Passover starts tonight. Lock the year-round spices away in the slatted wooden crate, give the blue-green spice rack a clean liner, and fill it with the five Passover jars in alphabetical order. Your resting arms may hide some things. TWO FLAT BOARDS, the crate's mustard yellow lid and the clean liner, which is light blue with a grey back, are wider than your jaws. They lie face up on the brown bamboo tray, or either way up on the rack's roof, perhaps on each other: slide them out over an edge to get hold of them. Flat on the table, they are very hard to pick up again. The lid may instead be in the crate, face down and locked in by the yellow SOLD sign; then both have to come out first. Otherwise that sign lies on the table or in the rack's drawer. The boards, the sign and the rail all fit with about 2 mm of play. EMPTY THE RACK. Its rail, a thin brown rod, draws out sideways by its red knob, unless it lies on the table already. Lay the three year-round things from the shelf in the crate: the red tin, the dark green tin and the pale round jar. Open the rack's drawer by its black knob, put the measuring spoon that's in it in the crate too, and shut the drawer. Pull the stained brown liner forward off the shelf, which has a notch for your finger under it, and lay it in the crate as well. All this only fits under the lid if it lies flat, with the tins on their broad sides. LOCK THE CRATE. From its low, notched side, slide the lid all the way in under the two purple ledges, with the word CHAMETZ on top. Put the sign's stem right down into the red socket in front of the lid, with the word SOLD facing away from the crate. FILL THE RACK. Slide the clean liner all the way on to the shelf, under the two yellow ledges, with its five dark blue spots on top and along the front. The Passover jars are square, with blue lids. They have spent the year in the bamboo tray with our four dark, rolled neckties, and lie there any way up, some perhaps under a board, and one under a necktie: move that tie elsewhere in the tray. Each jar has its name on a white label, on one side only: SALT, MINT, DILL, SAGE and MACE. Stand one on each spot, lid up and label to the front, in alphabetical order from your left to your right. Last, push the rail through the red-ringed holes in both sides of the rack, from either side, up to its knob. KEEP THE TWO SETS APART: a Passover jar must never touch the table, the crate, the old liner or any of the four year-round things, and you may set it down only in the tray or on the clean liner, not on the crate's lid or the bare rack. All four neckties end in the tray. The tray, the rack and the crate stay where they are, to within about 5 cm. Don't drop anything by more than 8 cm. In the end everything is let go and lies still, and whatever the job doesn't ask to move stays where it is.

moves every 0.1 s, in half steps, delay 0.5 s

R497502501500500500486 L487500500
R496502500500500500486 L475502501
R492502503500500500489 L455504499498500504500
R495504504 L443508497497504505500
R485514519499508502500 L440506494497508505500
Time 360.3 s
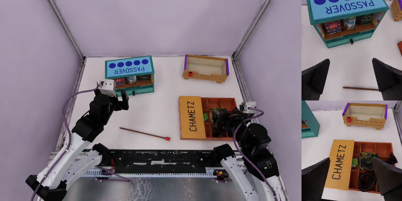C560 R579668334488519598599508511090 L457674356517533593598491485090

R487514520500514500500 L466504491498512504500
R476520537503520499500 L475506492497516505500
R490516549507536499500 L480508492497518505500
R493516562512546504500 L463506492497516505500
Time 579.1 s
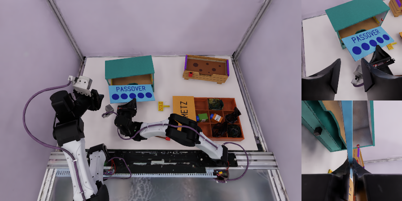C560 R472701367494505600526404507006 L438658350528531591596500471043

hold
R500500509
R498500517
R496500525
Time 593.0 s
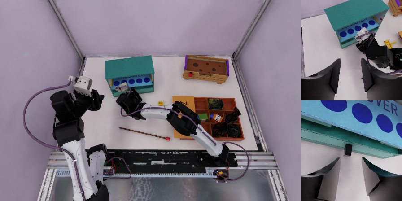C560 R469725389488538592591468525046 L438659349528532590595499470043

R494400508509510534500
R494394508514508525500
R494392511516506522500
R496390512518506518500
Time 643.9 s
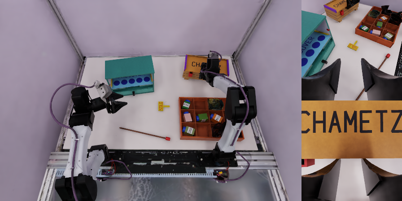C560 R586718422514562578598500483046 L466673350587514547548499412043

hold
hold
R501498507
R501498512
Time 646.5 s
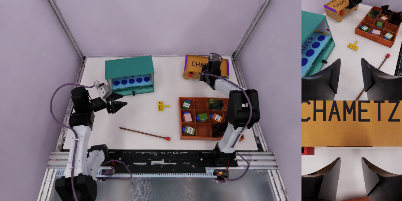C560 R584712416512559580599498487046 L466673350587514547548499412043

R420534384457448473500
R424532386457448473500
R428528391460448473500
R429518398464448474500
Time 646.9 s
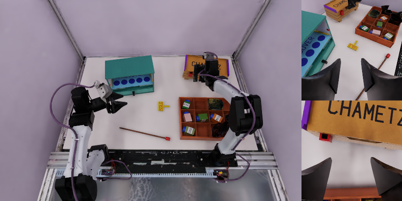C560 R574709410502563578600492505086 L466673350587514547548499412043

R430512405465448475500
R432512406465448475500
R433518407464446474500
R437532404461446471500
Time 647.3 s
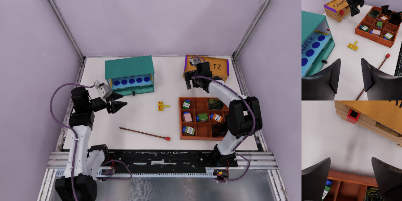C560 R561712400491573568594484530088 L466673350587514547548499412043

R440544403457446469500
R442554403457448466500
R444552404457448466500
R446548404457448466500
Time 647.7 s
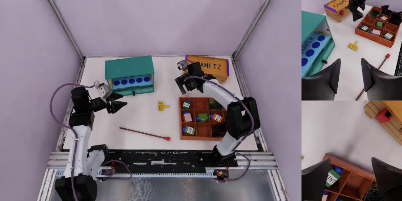C560 R549710394482578559583479552088 L466673350587514547548499412043

R449546408457448466500
R450544409457448466500
R455546409457446466500
R457548408458446465500
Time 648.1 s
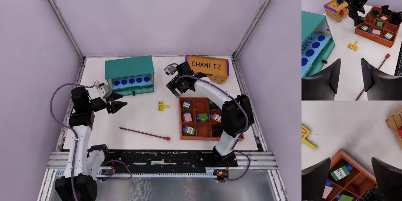C560 R537712388478586546565478572088 L466673350587514547548499412043

R464548414459448465500
R474546419461454466500
R485540425465460468500
R507530429469472473500
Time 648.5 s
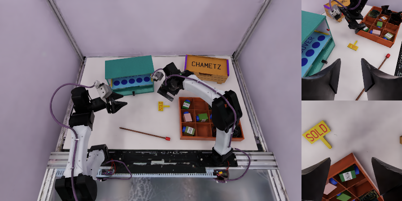C560 R524715384477592532545480587088 L466673350587514547548499412043

R512526434470476475500
R514524438472478476500
R508524441473478477500
R509528439473480477500
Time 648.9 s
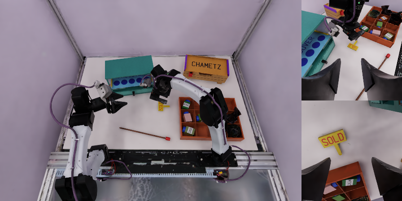C560 R514720381480596520523485596088 L466673350587514547548499412043

R512528434472480476500
R511524436473482477500
R512522438473482477500
R516520439474484480500
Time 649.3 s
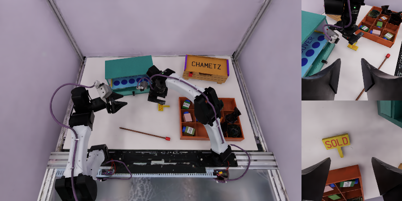C560 R511722381482597515515488598088 L466673350587514547548499412043

R521518439476486481500
R528514438476490481500
R527512440478492482500
R526512441478492482500
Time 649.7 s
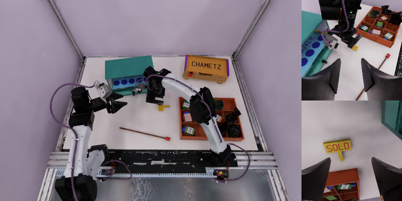C560 R509724381485598511509490599088 L466673350587514547548499412043

R526512441480494483500
R524512445480494483500
R524510454482496486500
R524510467486498488500
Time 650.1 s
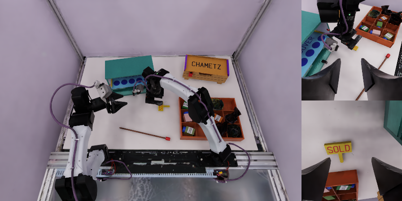C560 R508725380485598510506491599088 L466673350587514547548499412043

R524508479491500491500
R518508487495500493500
R513506493
R504498500
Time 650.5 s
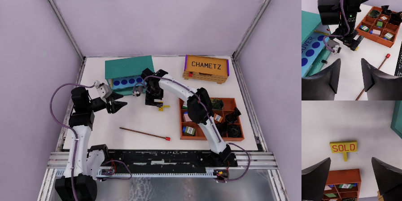C560 R508725376488599505502496600088 L466673350587514547548499412043

R500496504
R498496504
R498496504
R498496504
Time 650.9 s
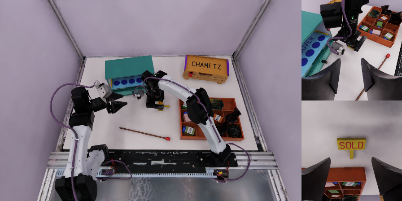C560 R511727372493600500502500600088 L466673350587514547548499412043

R500496504
R500496504
R500496504
R498496504
R498494504
R498496504
R498496504
R498496504
R498496504
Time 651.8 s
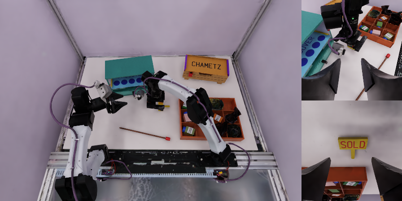C560 R511727372493600500502501600088 L466673350587514547548499412043

R497514505
R498528508
R498534508
R498540508
R495538509
R495540509
R498536508
R499536506
R499540506
R502544505
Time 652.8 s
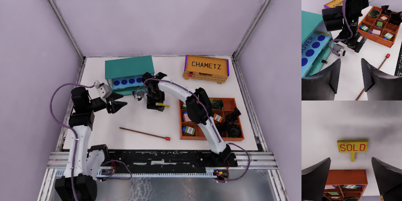C560 R511730372492600500501500600088 L466673350587514547548499412043

R503548504
R504546502
R504540502
R504534502
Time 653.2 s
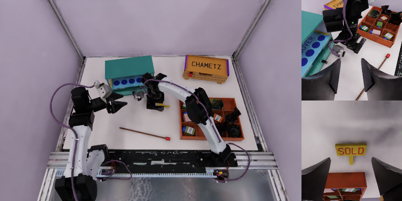C560 R510731373491600502501498600088 L466673350587514547548499412043

R504530502
R504530500
R504530500
R504530500
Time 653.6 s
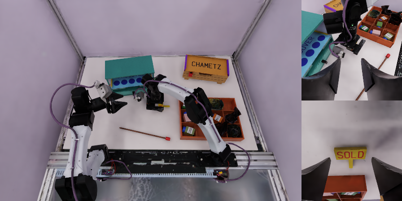C560 R510734373491600501501499600088 L466673350587514547548499412043

R505526498
R504516500496500498460
R504504502498500499460
R503500504499500502460
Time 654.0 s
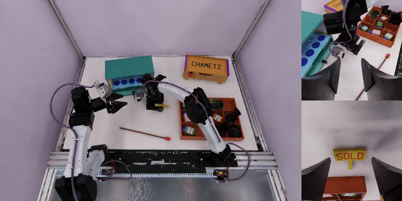C560 R510734374491600502501498600088 L466673350587514547548499412043

R503500504500502500460
R503500504500502500460
R503500504500502500460
hold
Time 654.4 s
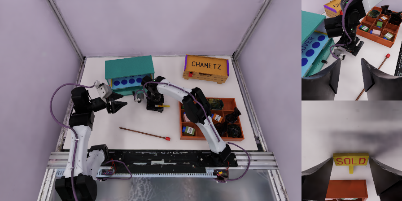C560 R510738373493600500501500600065 L466673350587514547548499412043

hold
hold
hold
R505488503
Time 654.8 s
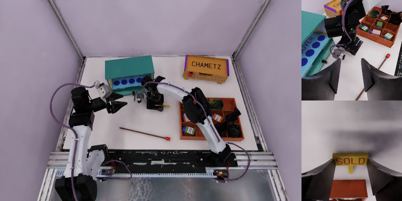C560 R510738373493600500501500600065 L466673350587514547548499412043

R508476502
R512456499
R516434499
R530400498504504505490
R542368497509506509490
R546364508522514518490
R546370519530522525490
R540392527536528530490
R526414541540534532490
R521426547542536535490
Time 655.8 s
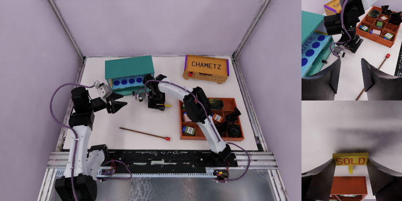C560 R514734374494600499503501600065 L466673350587514547548499412043

R516424551544538536490
R516418556548538538490
R513412561551540540490
R513412561553540541490
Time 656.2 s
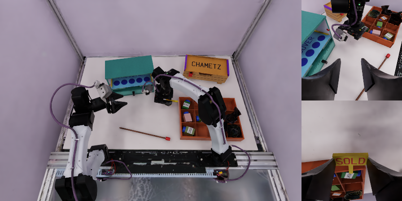C560 R523720376485598511514491599065 L466673350587514547548499412043

R515412562551540540490
R514412564553538541490
R515410566553538541490
R518412566555540542490
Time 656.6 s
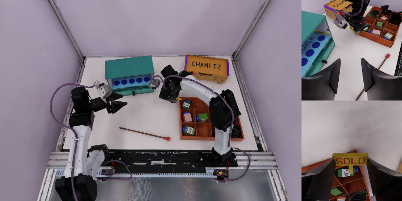C560 R529716381478593529531479593065 L466673350587514547548499412043

R519410564554540544490
R519408564556540545490
R521406565556540545490
R520404566558540544490
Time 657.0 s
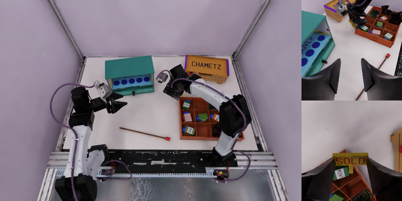C560 R535712387473583548549469581065 L466673350587514547548499412043

R522402566558540544490
R523404564558540544490
R526400563560540545490
R529398562562540546490
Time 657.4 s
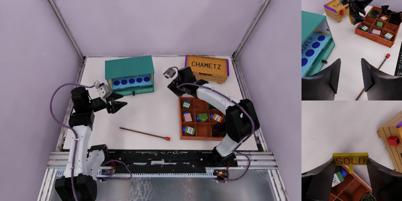C560 R540709393473571565566464566065 L466673350587514547548499412043

R530398560562540546490
R530398560565540545490
R532400559565540545490
R533410558562540546490
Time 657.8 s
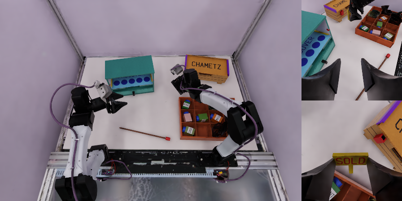C560 R545707399478556580581464547065 L466673350587514547548499412043

R537424555558540544490
R539432552557540543490
R539432547557540543490
R540430545557538543490
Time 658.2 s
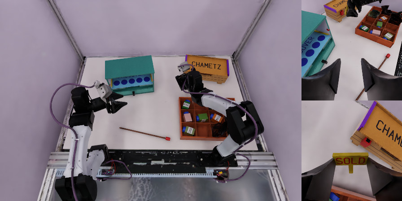C560 R550702406487535593591468525065 L466673350587514547548499412043

R540430541555536542490
R533432533550530537490
R523434530543520531490
R510434528535512523490
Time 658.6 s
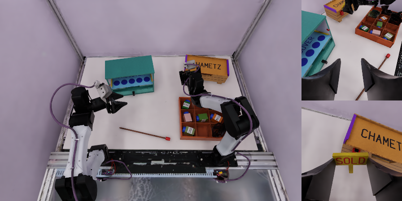C560 R556700414500517599597478504065 L466673350587514547548499412043

R506434528530508520490
R500436530527506516490
R499442529526504516490
R498448526524502515490
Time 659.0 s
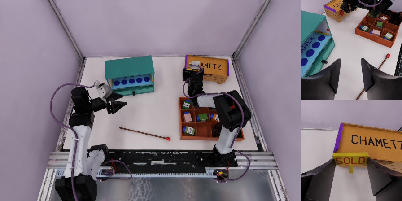C560 R561701418514505599598488487065 L466673350587514547548499412043

R499452524522502514490
R497448519522502514490
R492444516522500514490
R493442514522500514490
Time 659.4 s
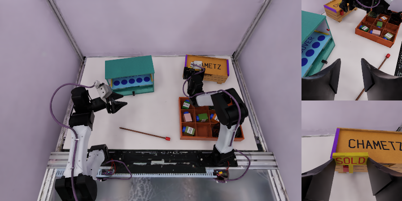C560 R563700421516501599598491484065 L466673350587514547548499412043

R493442514520500513490
R493442514520500513490
R493442514520500513490
R493442514520500513490
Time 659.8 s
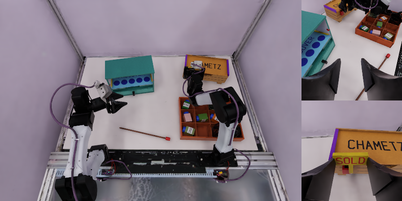C560 R563702423517501599598492483065 L466673350587514547548499412043

R494448511518500509490
R499472502511500506490
R501498494
R501508494
R501512494
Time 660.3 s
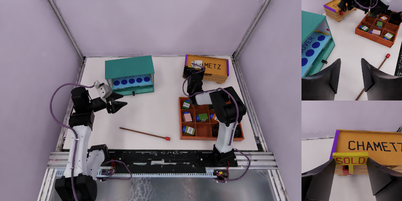C560 R563698424517497598598496483065 L466673350587514547548499412043

R501512494495500497490
R501512494
R501512494
R503510495
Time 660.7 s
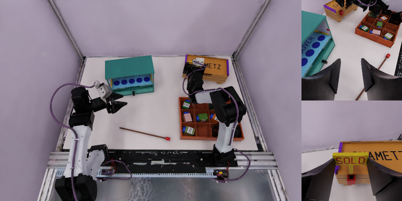C560 R562693426517490598598500483066 L466673350587514547548499412043

R502506496
hold
hold
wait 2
R500496500
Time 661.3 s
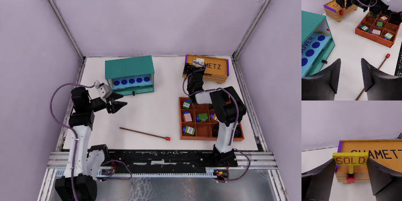C560 R562695425517492598598500483066 L466673350587514547548499412043

R500494500
R500494500
R500494500
R500494500
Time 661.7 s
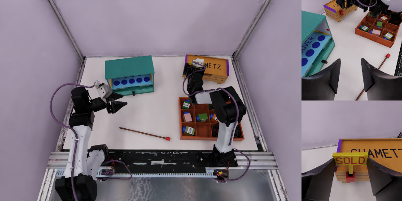C560 R562695425517493598598499483066 L466673350587514547548499412043

hold
hold
hold
hold
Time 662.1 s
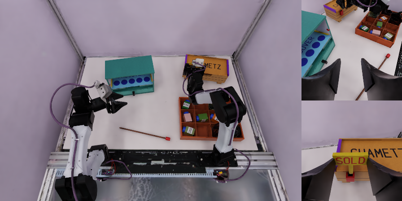C560 R562695425517493598598499483066 L466673350587514547548499412043

R499504502
R497508505
R495512506502502501490
R494516508
R495516509
R493516510
R491522509
R491528509
R491532509
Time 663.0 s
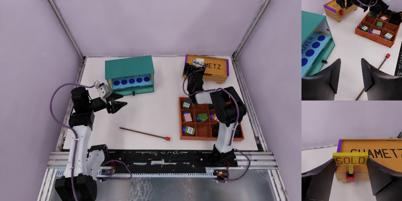C560 R563695425518493598598499482066 L466673350587514547548499412043

R491536509
R492536507
R492536507
R491534504
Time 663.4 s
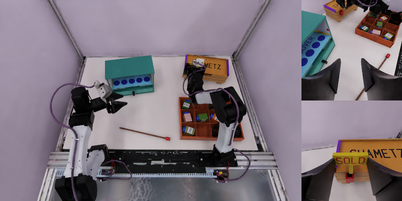C560 R563695425518492598598500481066 L466673350587514547548499412043

R490534502
R489534499
R489536499
R489548499
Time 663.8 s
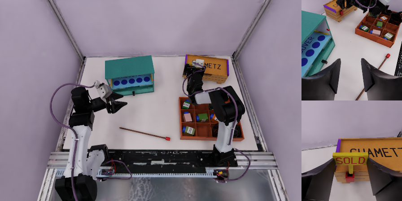C560 R563696425519492598598500481066 L466673350587514547548499412043

R490554502
R492558503
R490550502
R490544502
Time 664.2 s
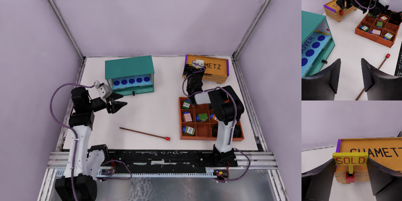C560 R563697425519491598598501481066 L466673350587514547548499412043

R490544502
R492550503
R492554503
R492552503
